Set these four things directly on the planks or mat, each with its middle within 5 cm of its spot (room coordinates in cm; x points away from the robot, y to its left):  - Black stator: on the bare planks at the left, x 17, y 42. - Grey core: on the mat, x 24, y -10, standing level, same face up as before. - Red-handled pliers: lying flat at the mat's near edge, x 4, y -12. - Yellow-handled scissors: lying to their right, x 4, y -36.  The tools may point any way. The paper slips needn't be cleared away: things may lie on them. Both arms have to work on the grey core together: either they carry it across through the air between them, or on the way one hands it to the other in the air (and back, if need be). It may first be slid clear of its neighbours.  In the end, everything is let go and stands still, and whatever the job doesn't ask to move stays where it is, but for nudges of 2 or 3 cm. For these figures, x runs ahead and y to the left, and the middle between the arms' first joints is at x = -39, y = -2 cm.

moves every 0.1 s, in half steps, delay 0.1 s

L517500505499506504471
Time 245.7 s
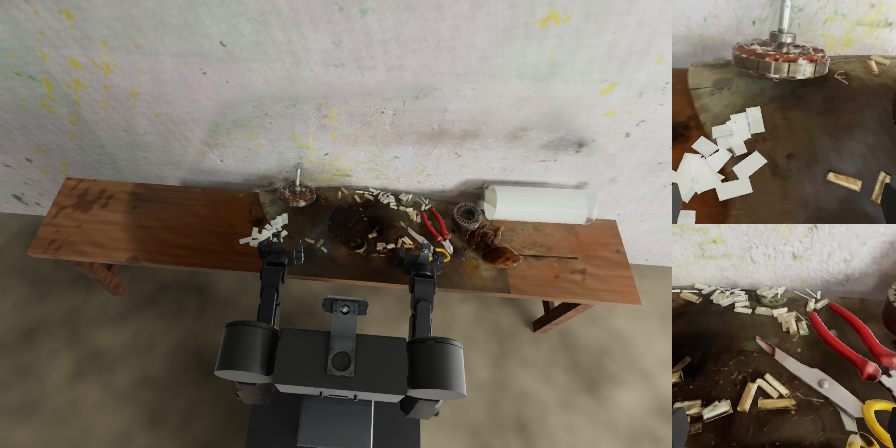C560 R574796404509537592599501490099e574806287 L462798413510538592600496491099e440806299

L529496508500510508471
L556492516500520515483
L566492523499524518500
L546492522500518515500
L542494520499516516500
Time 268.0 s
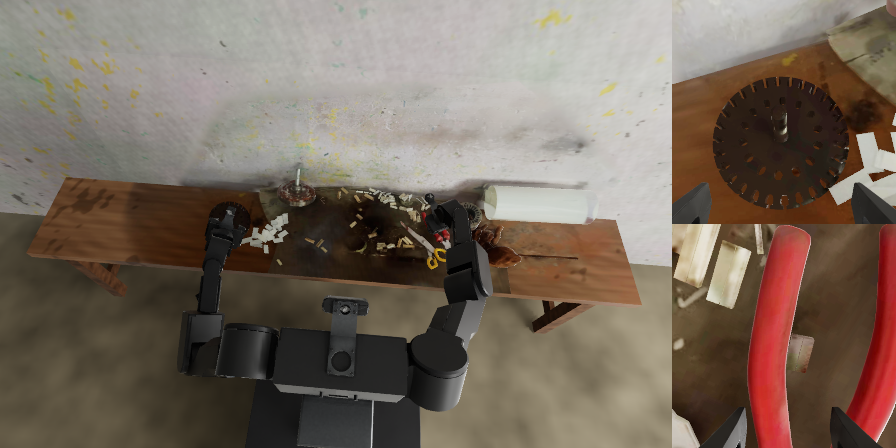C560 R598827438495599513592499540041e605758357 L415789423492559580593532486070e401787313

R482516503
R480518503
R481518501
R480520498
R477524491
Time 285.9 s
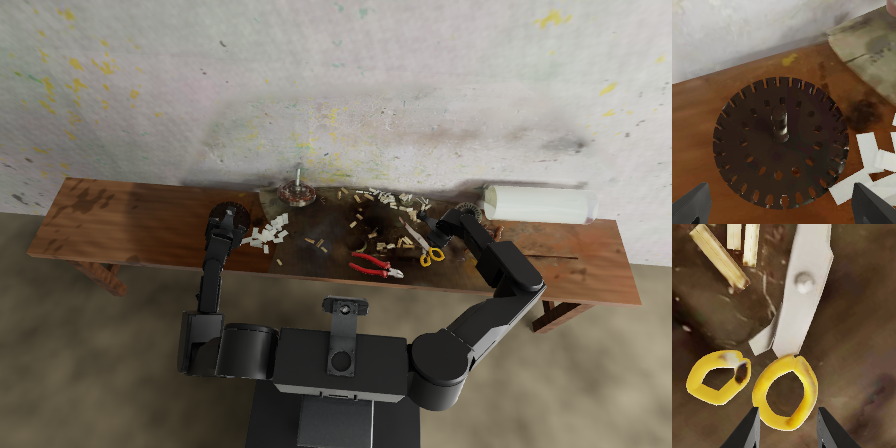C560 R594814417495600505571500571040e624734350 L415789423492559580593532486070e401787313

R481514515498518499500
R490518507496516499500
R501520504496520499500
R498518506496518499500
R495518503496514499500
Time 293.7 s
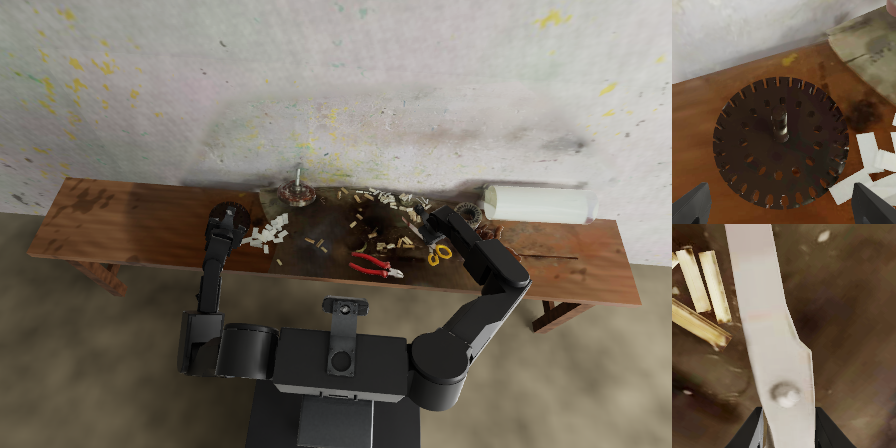C560 R591816419496600503582502557025e621737353 L415789423492559580593532486070e401787313

R526484462504462499490
R524486459502462499490
R528484462502464499490
R527484464502464499490
R528484462502464499490
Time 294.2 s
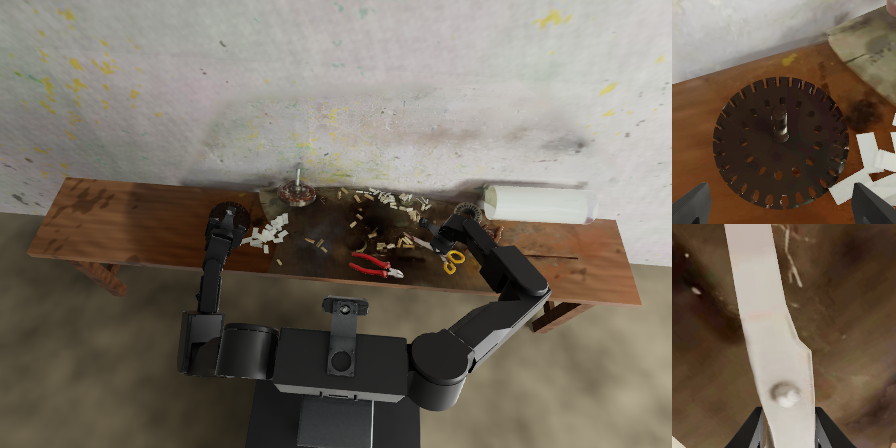C560 R598816409495600502559502581025e628733345 L415789423492559580593532486070e401787313

R528484462502462501490
R528486462504464501490
R529488465504466499490e524490467
R526502462502464499490
R518516466503470503490
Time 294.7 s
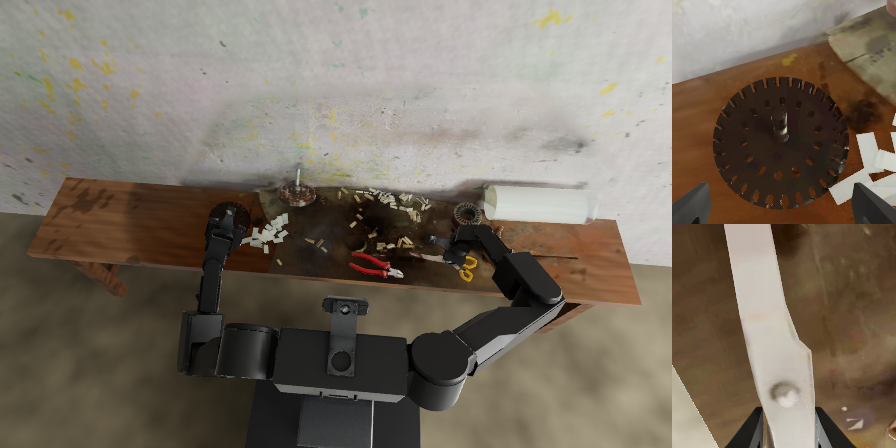C560 R606815400495600502531500595025e633730340 L415789423492559580593532486070e401787313

R506518471499482502490
R500518485500492500490
R494520500
R492526498
R492524500
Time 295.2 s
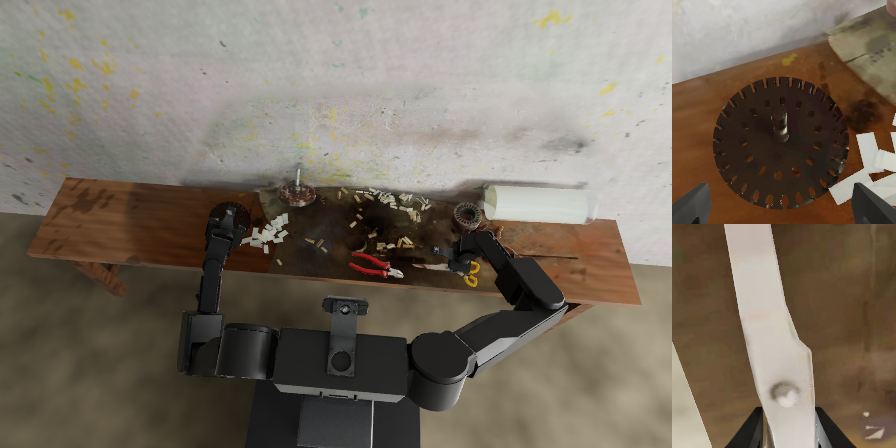C560 R608822395495600501523500597025e634732338 L415789423492559580593532486070e401787313

R494514507
R498512508
R498514506
R497516503
R497516503
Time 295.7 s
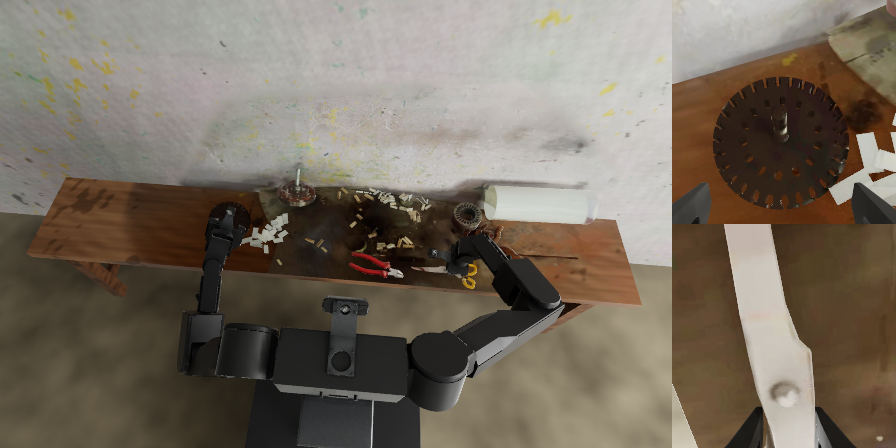C560 R607825395494600501523500597025e633734339 L415789423492559580593532486070e401787313

R499516504
R499510504
R497504503
R496500505
R496500505
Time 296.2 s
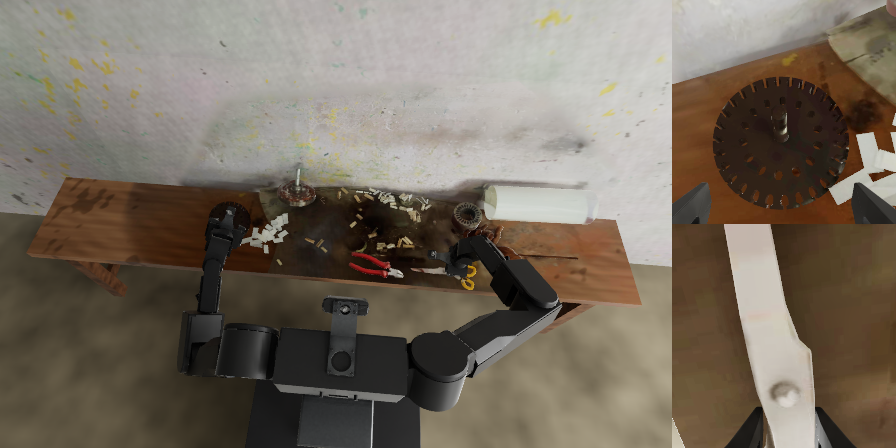C560 R607827395494600501523500597025e632735339 L415789423492559580593532486070e401787313

R496500505
R496500505
R496500505
R496500505
R499500504
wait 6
R500498500500500500524
R500500500500500500524
R500500500500500500522
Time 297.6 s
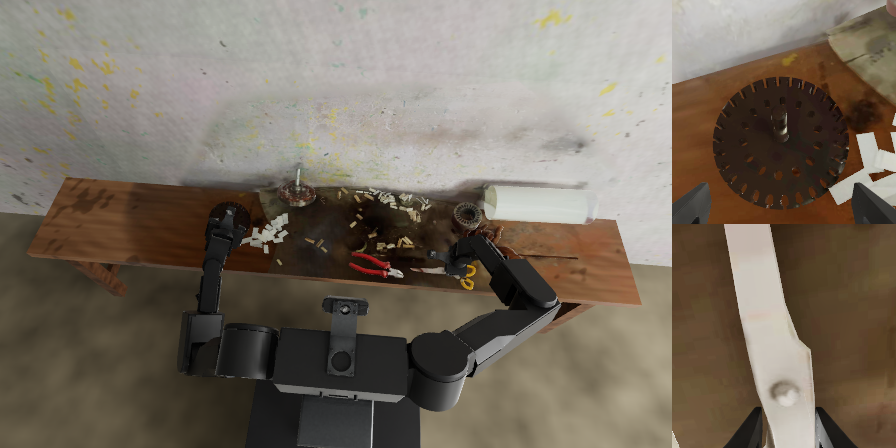C560 R607828396495600501522500597043e632736340 L415789423492559580593532486070e401787313

R500500500500500500505
hold
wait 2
R500480500
R500460500
R498422508501504502500
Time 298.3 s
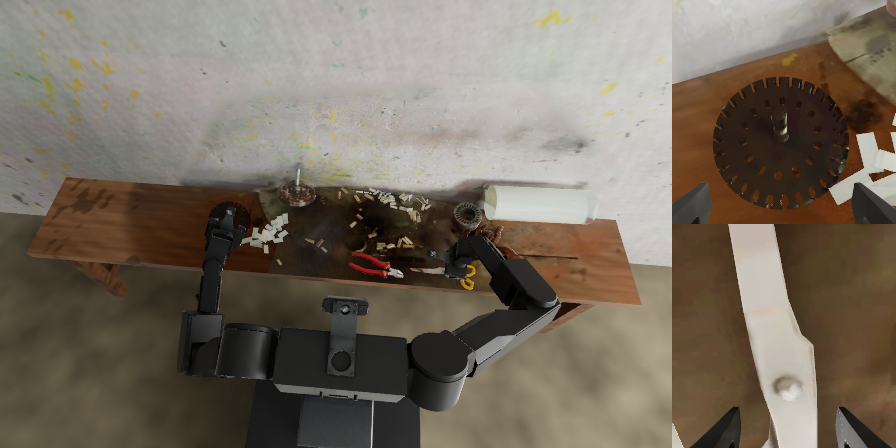C560 R607826395495600500523501597047e633734339 L415789423492559580593532486070e401787313

R502394513506508502500
R507410533513516504515
R506436543515526504515
R505466541513530504509
R510476545513532504500
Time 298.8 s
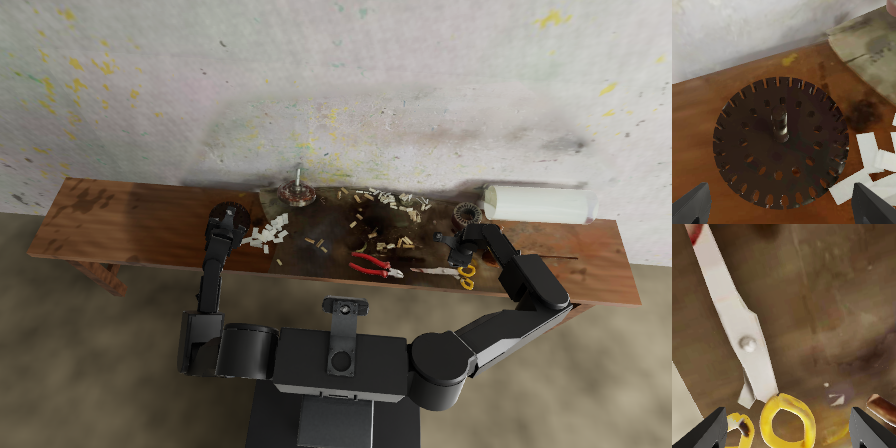C560 R608810404494599509541494591061e635728337 L415789423492559580593532486070e401787313

R511484543513532506500
R514492544513534504500
R514494544511534505500
R507502540509532505500
R505504541511534505500e493528504
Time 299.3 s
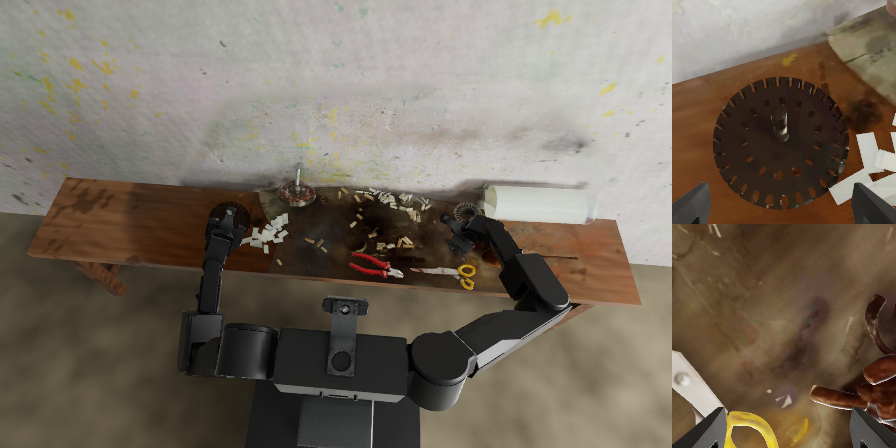C560 R612806416496597523567485573061e635730337 L415789423492559580593532486070e401787313

R503502538511532505500e493530502
R505502539510532507500
R505500541511532505500
R507500541511534505500
R503504540511532505500
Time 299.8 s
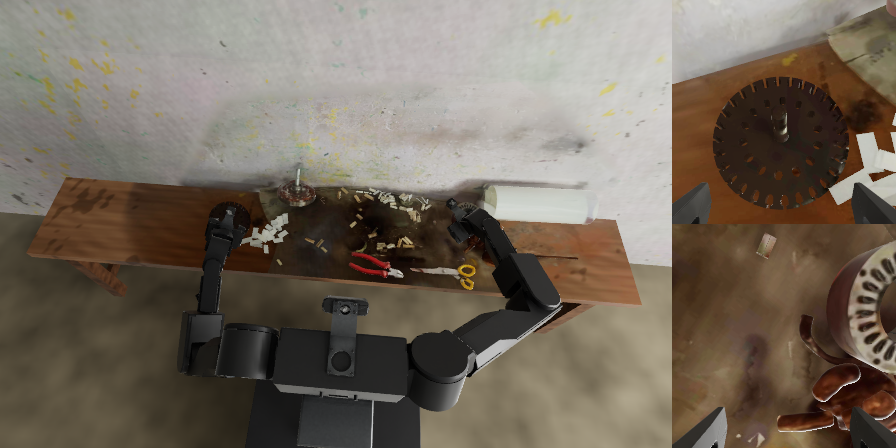C560 R615805428502594535586480547061e632734340 L415789423492559580593532486070e401787313

R505504541510532507500
R505504541510532507500
R507504541511532505500
R507506541509532505500
R502508523505518506500
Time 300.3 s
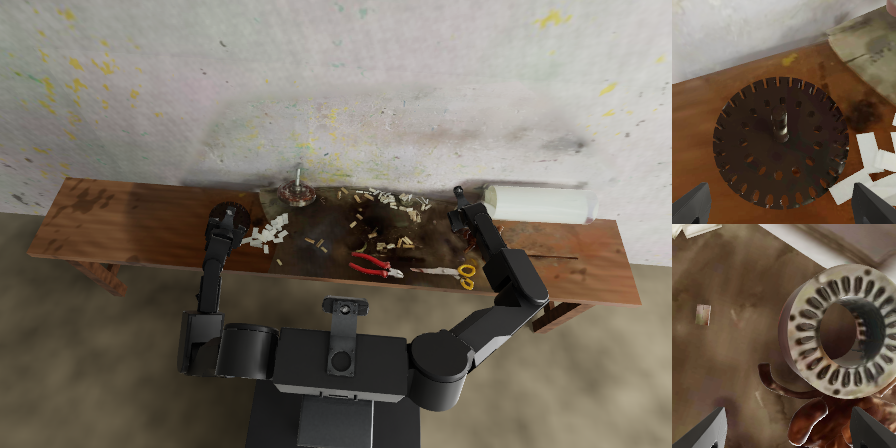C560 R618804439511590543596480518061e628738344 L415789423492559580593532486070e401787313

R501512519503514505500
R511514520503516503500
R506516523503516503500
R500512515503510503500
R502512509
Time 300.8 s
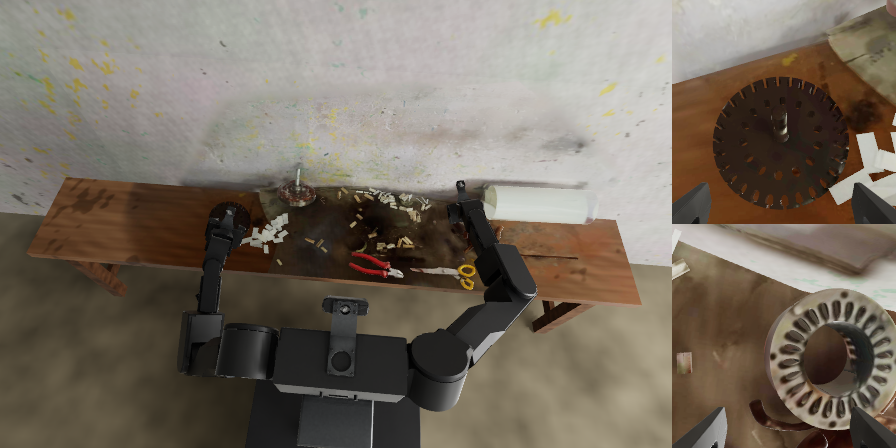C560 R618806445513588545598481507061e624740349 L415789423492559580593532486070e401787313

R505516504
R503522503
R499522502
R499522502
R502522501
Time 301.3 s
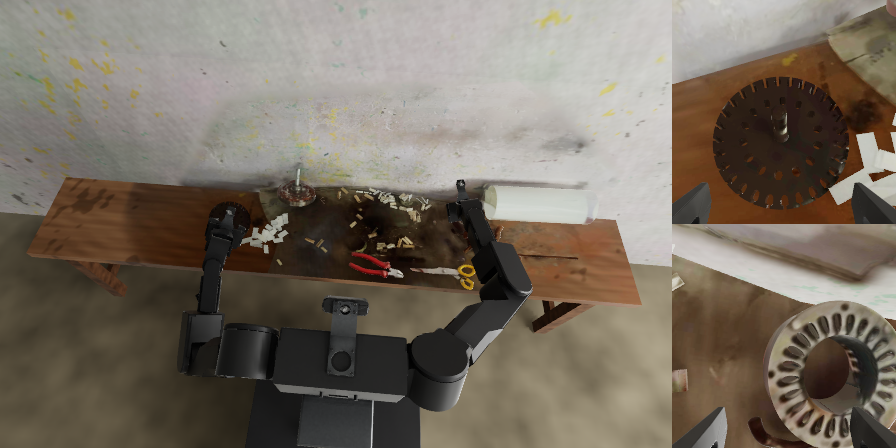C560 R619808447513588546598482506061e622741351 L415789423492559580593532486070e401787313

R501516498
R499510496
R499508496
R499508496
R500508494
R497508495
R497508495
R497508495
R497508495
R497508495
R497506495
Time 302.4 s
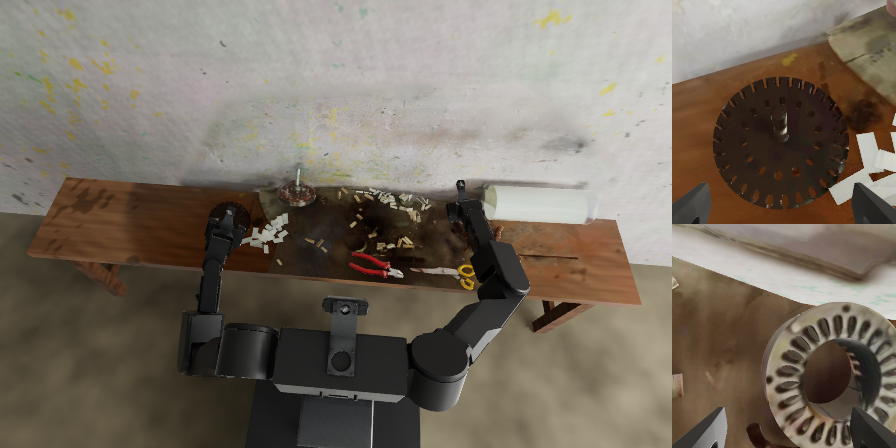C560 R619810447513588545598482506061e621742351 L415789423492559580593532486070e401787313

R499504498
hold
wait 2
R501510504
R502520509501498496500
R505528512501498496500
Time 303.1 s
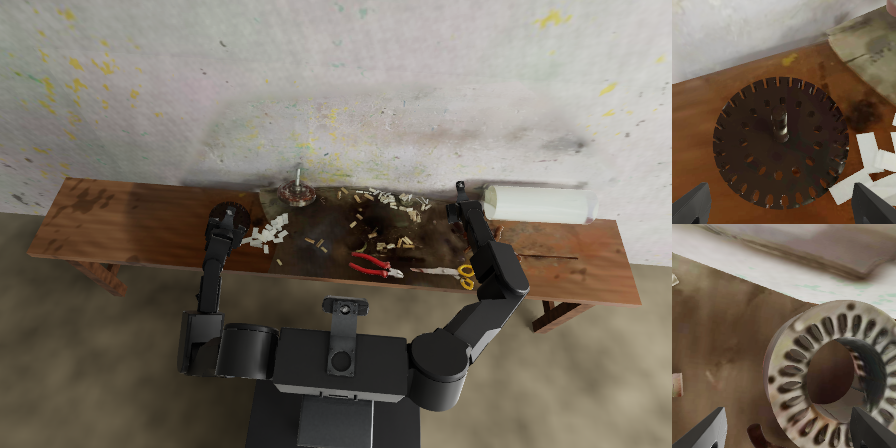C560 R619811448513588546598482506061e620743352 L415789423492559580593532486070e401787313

R505532510501496496500
R512530508
R513530506499500496500
R510528507
R508526509
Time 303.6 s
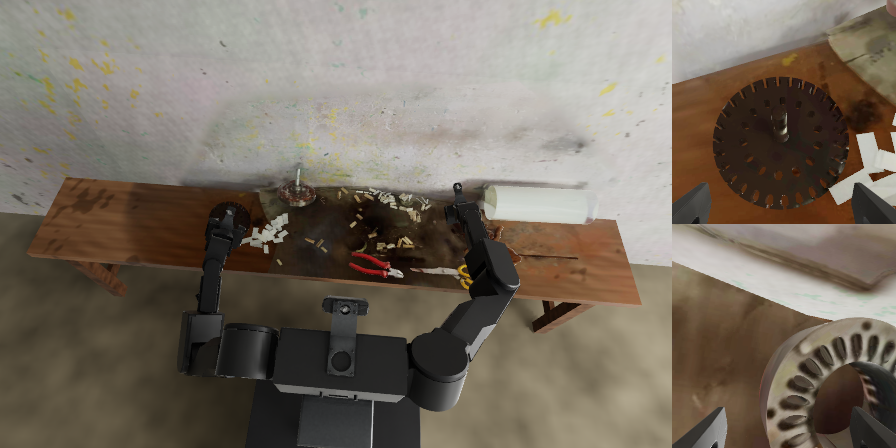C560 R620818450513587548598480509061e615744356 L415789423492559580593532486070e401787313

R508522509
R512518508
R512510508
R510508507499502498491
R509506511501502498491
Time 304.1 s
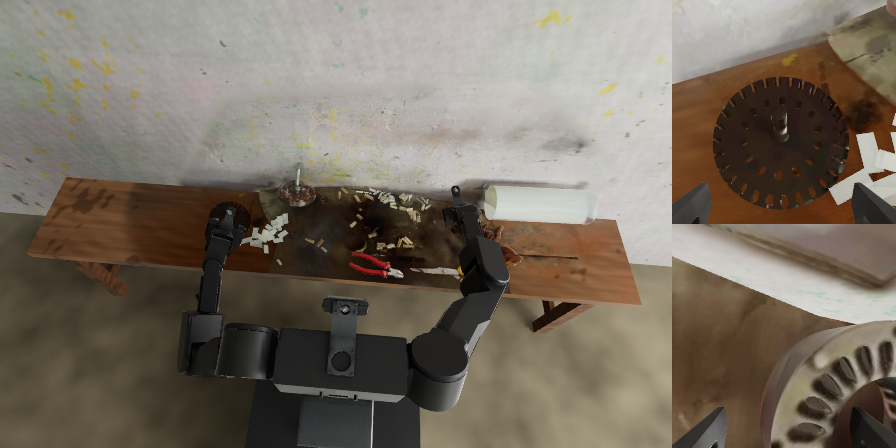C560 R620824451514587547598480509058e610746359 L415789423492559580593532486070e401787313

R507504512501502498494
R502502507501500498490
R503500503499500498490
R501496502501500498486
R498498501500498500492
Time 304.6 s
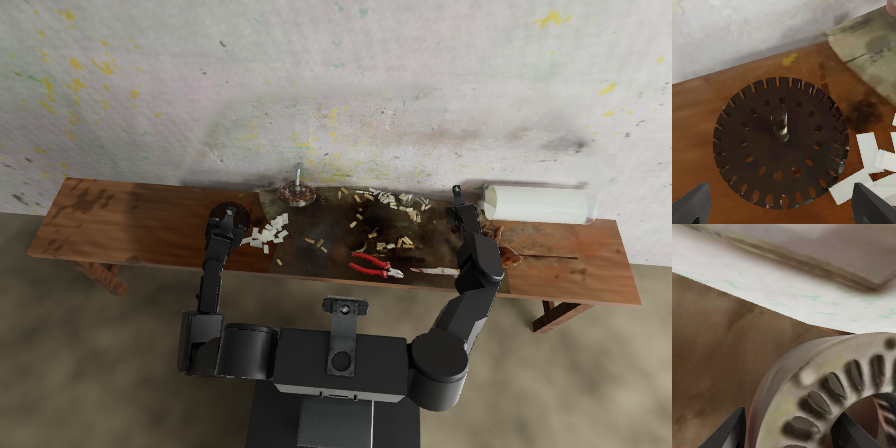C560 R622824453515587548598479508040e607746362 L415789423492559580593532486070e401787313

R496500501500498500487
R498502499498498499490
R498502499498498499464
R498502499498500499464
R498502499499500498464
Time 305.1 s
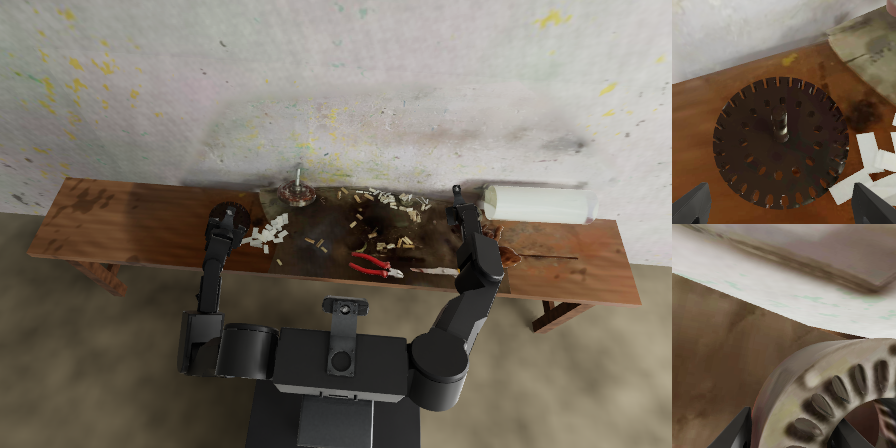C560 R621824453514587548598480509036e607746362 L415789423492559580593532486070e401787313

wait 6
R497484510502500499490
R496468520506500500490
R493432531510500501490
R488398542514498502490
R474362540516494503490
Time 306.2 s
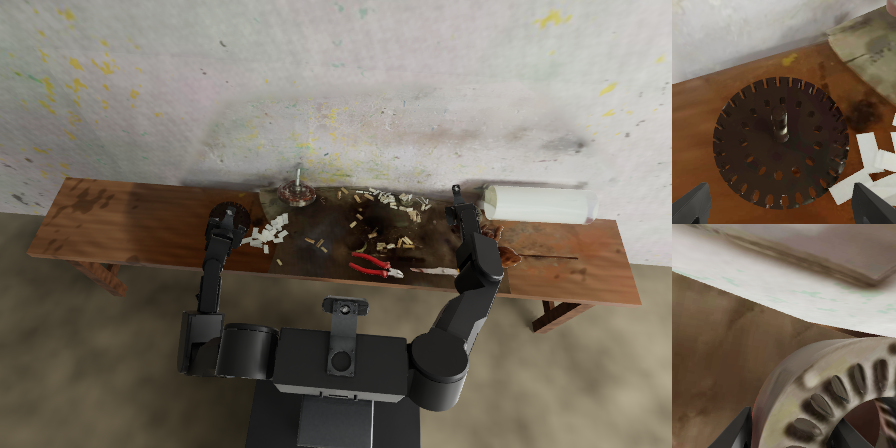C560 R620823452515588545597479508035e609745361 L415789423492559580593532486070e401787313

R469330537518496501490
R477344543522494502490
R461366535524488505490
R440388514519488507490
R433402495514484508490
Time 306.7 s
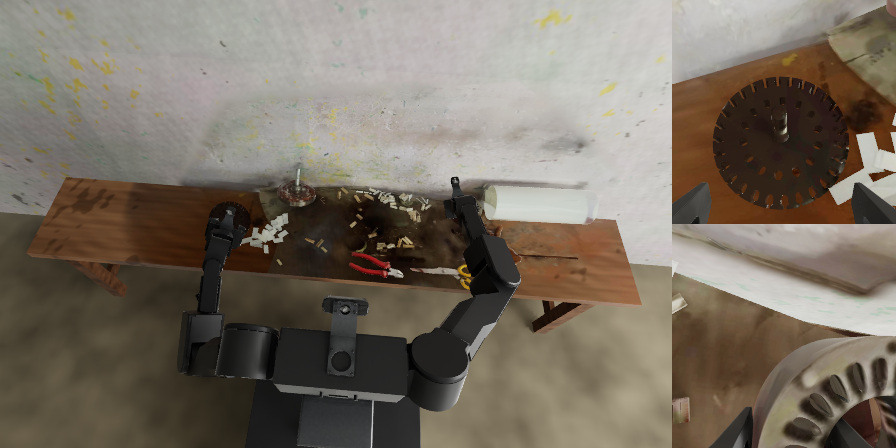C560 R614809450514588546598480509035e617742355 L415789423492559580593532486070e401787313

R431422488514482508490e536500461
R434432485514484510490e532506461
R436436484516486511490
R439434482514484508490
R438430484516484509490
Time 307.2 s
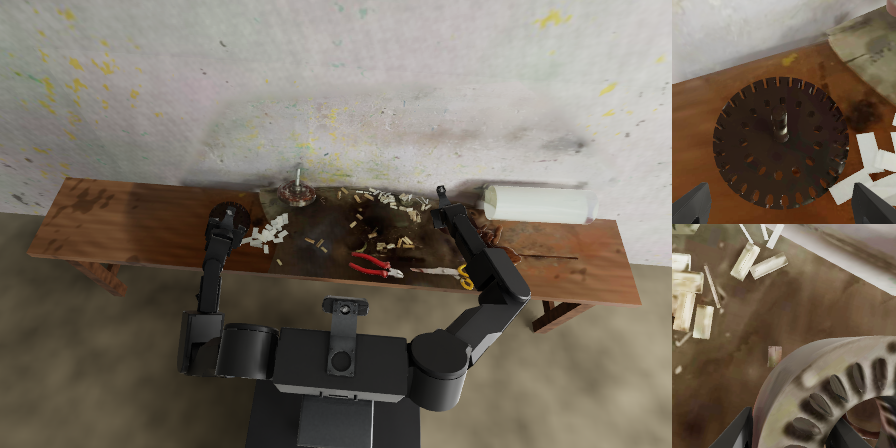C560 R599810439504590544597486521035e623746347 L415789423492559580593532486070e401787313

R439428489516486509490
R442448492514486508490
R445464495514486508490
R467478507514492508490
R483484516513496506490
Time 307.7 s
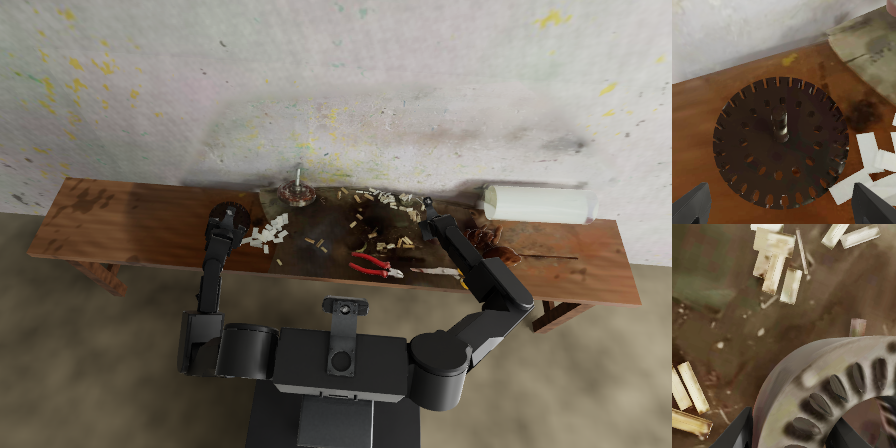C560 R588815430495590543595491529035e624750343 L415789423492559580593532486070e401787313

R495484526514498502490
R501486534514500502490
R502484528510502501490
R503480520506502500490
R503476518506500500469
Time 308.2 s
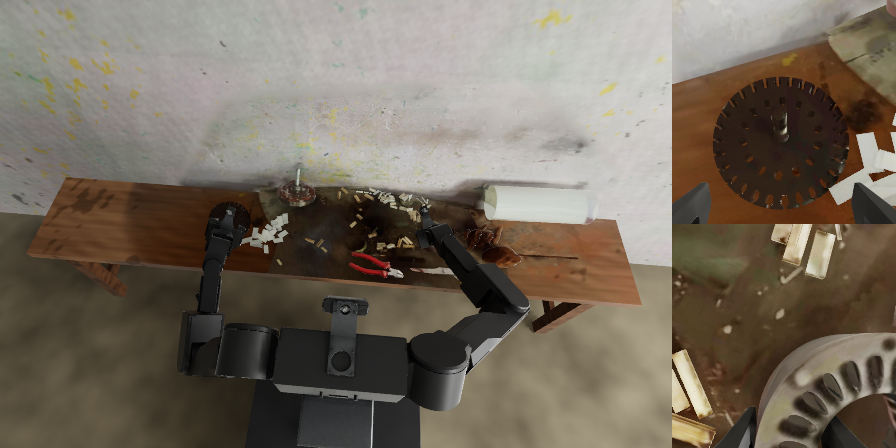C560 R587823428494590543595492530031e623753342 L415789423492559580593532486070e401787313

R504482516506500500469e499506498
R503486511504500499469e499506496
R504490507
R505496506502502501490
R503500503500502500490
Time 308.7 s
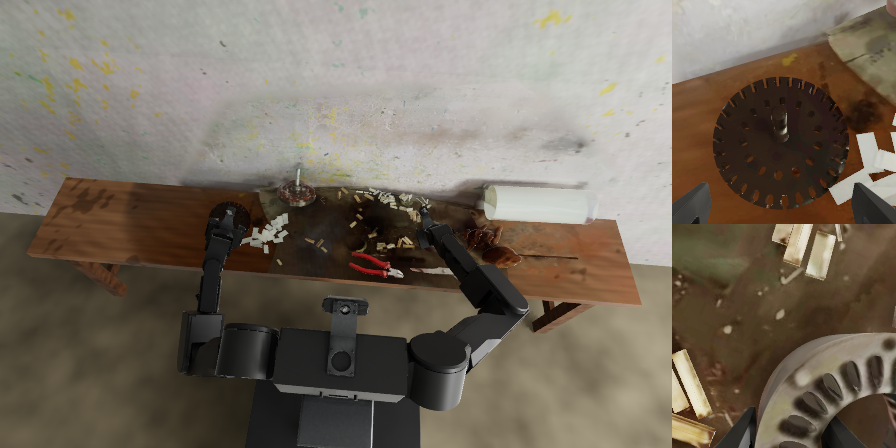C560 R587823429494590543595492530031e623754342 L415789423492559580593532486070e401788312

R504502501
R506504500
R504504499
R504504499
R504504501
R504504499
R504504501
R504504499
R504504499
R504504501
R504504501501500498525 L515500498503504503516
R504504499501502498525 L532500497507512506516
R504484499501502498523 L553498490512520508510
R499466496498500499506 L568502486514524510500
R497436497 L573502486512524510500
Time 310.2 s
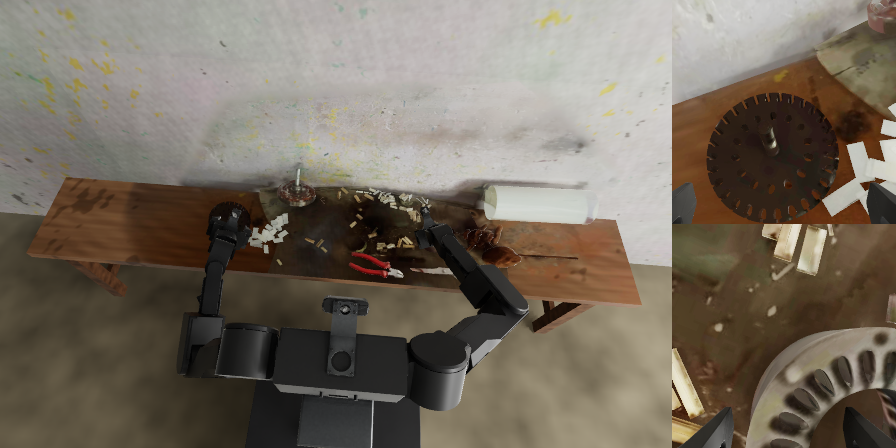C560 R588823427497591541595491528055e624754341 L421788423497552585590539479085e401788311

R498410499503500503500 L577500487512526508500
R504408507506502502500 L562500489511522505500
R515430506501512502506 L567504486510522507500
R521456500493522504506 L577504485516526511500
R529470500490528505500 L592502483516532509500
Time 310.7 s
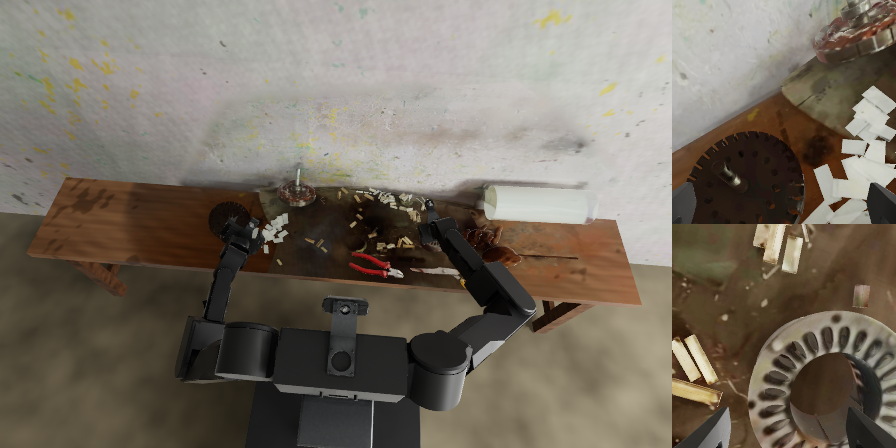C560 R591812425499593536598494519060e626750341 L436787421510541590580550468085e400788309

R534472506492528506500 L591506480514532508500
R535480508490528505500 L586502483516530509500
R541488508489532503500 L587502481516530509500
R537490511489532503500 L587502481514530508500
R526488510490526505500 L580502482512528508500
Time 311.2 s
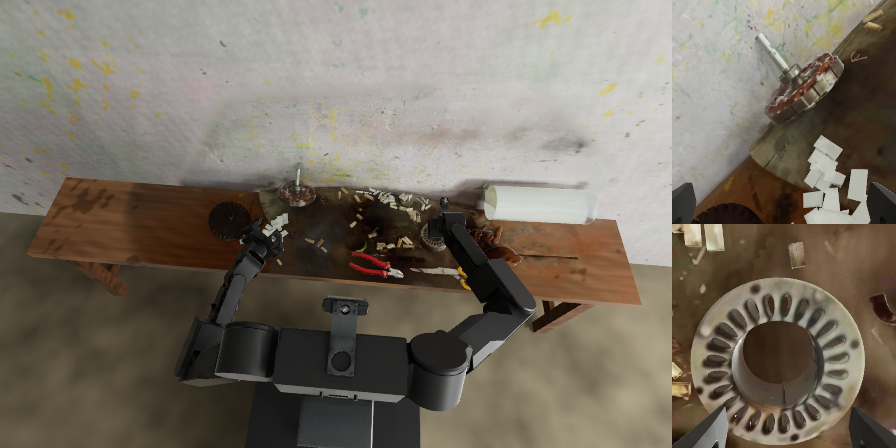C560 R599810424504597524600497493060e626749342 L455788418531530590565563457085e401788309

R521488512493518504500 L560498488511520505500
R522488510495516503500 L548494493510516503500
R518488509495516503500 L545492494510514503500
R514490508497514503500 L543490496508512502500
R513488512498512501500 L537486500508510502500
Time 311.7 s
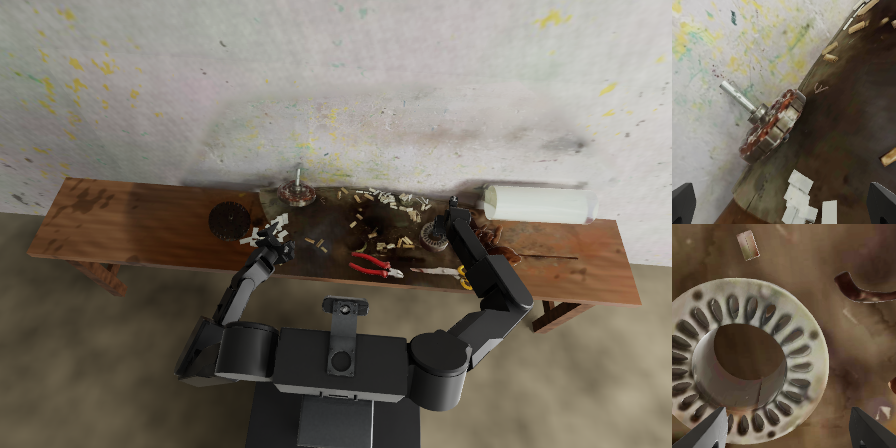C560 R604811424505599516598499480060e624748344 L465790415541527587555569453085e401788310

R507488510499508502500e501478513 L529484502508508500500
R505486512501506502500e501474513 L527486501506508500500
R513486506499504498500 L525488501506506500500
R518490503499506498500 L527488501506508500500
R518492503498508499500 L527488501506508500500
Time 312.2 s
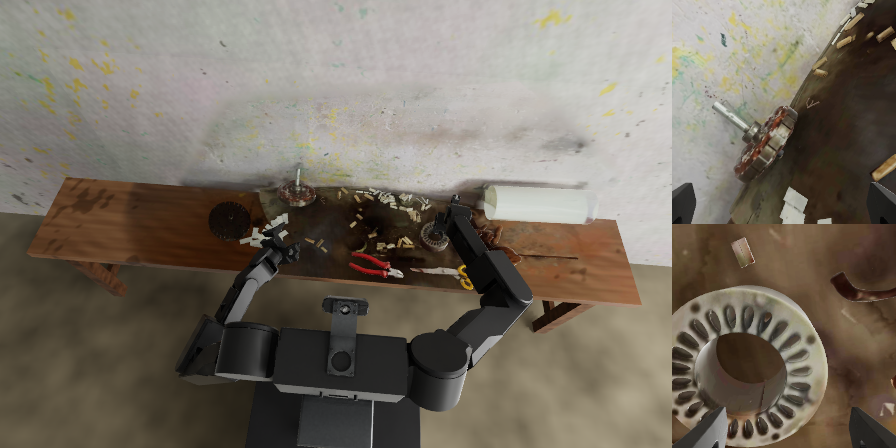C560 R604810425504599514597500475060e624746346 L469789414546524585551571452085e401788312

R515490504498508499500 L527488501506506502500
R513488506 L520490504
R506488508e504478507 L516488503
R504490507e505480506 L512488503
R511486505 L512488503
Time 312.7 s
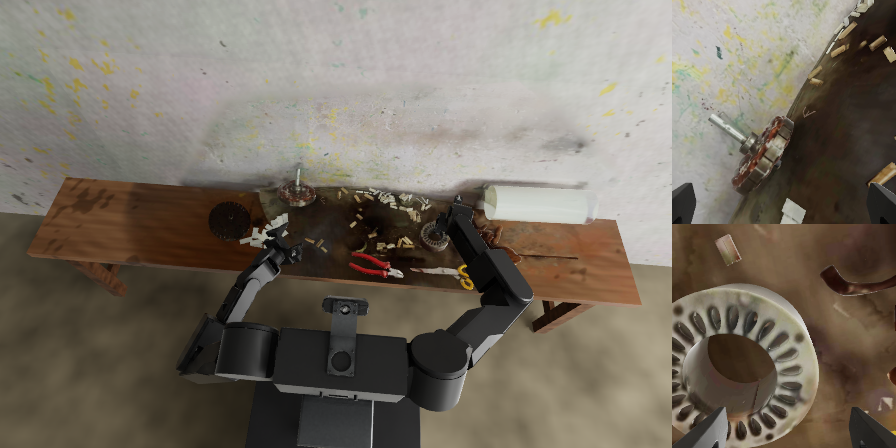C560 R604811424503599512596500472060e623745347 L471789414547524585549572452085e402788312

R513488506 L512488503
R513486506 L512488503
R513486506 L512488503
R513488506 L508490502
R513486506 L504494501
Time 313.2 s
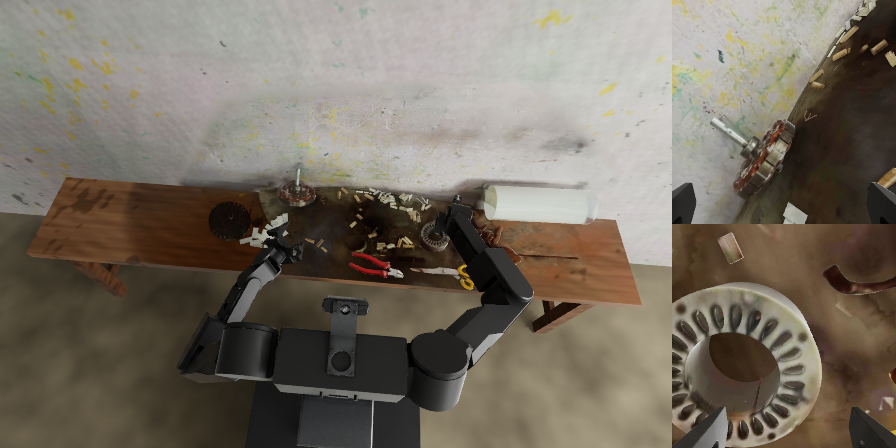C560 R604811424504599512596500472060e623744347 L472788415548523585550573452085e402789313

R513486506
R511488505
R513486506
R511486505
R511486505
R512486508
R510486507
R512486508
R512486508
R513486506
R510486507
R510486507
R510486507
R510486507
R510486507
R511490505
R510494501
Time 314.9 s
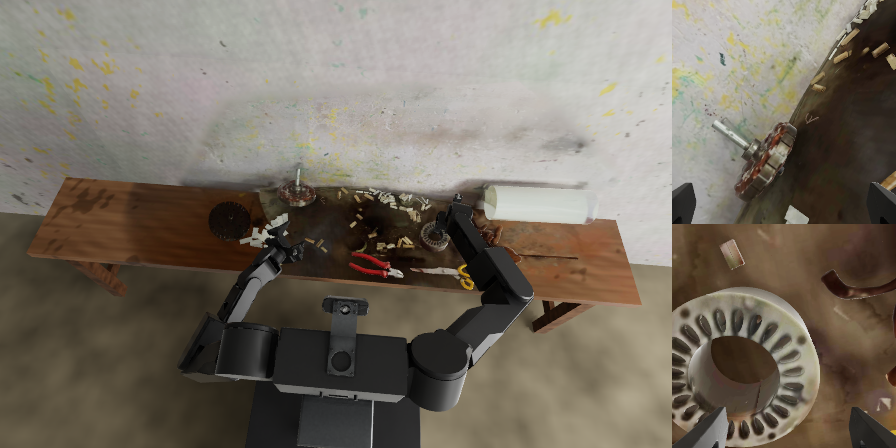C560 R605809425504599513596500472060e623744348 L472788415548523585550573453085e402789313

R509498498
R509498498
R510510501
R511522505
R510536503
R502542501
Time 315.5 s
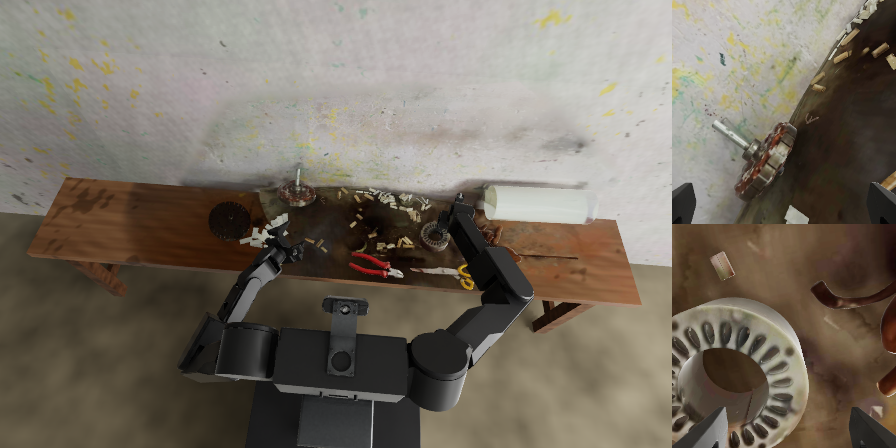C560 R608811427506599514596499471060e623744348 L472788415548523585550573453085e402789313

R487550496
R483552495
R485546494
R487540494
R487534494
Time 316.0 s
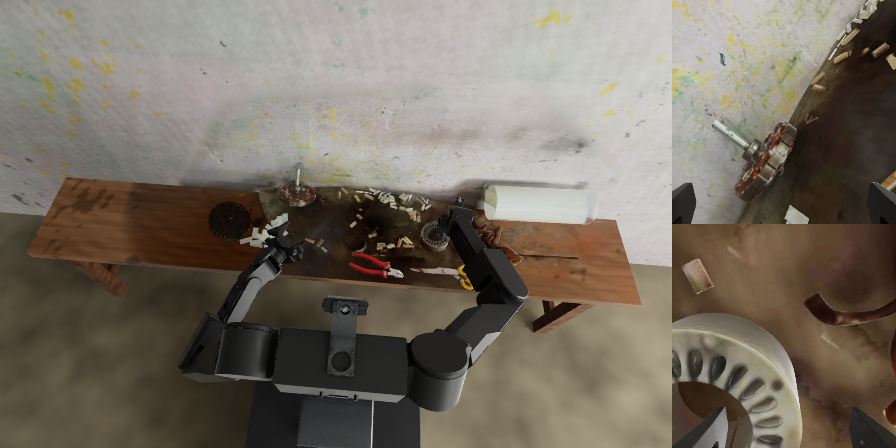C560 R609818427506599514596498471060e621747349 L472788415548523585550573453085e402789313

R485526496
R483524495499498504491
R483526495499498504491
R483530493497500503495
R483530493
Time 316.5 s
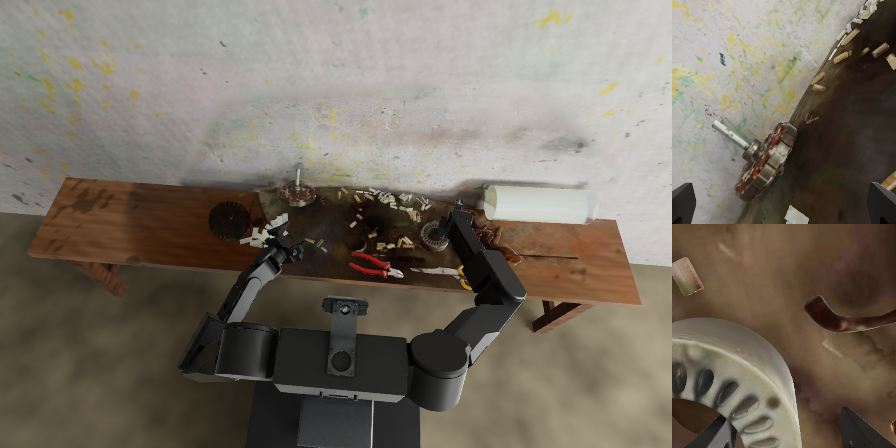C560 R609822427506599515596498471051e620748349 L472788415548523585550573453085e402789313

R483524493497498503491
R484520491497498503490
R485516494497500503486
R490516493497500503492
R494516492498500501488
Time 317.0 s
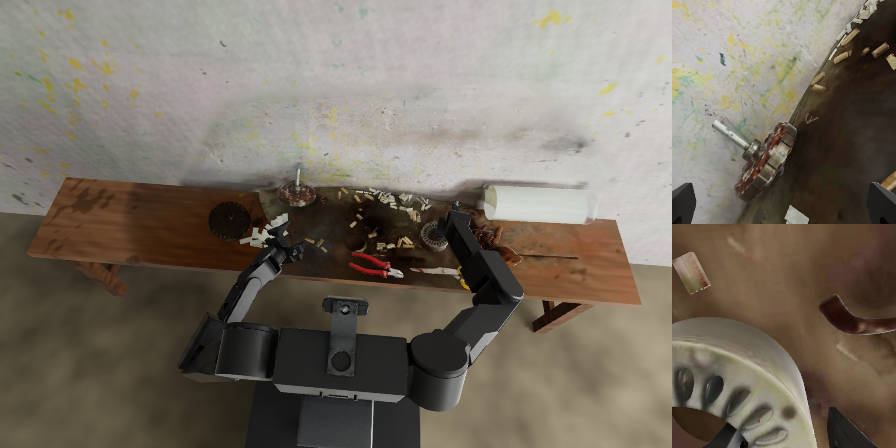C560 R607823427505599515596499473034e619749349 L472788415548523585550573453085e402789313

R496516491498502501493
R499516489498502501469
R497516489498502501471
R497516489498502501472
R497516489498502501472
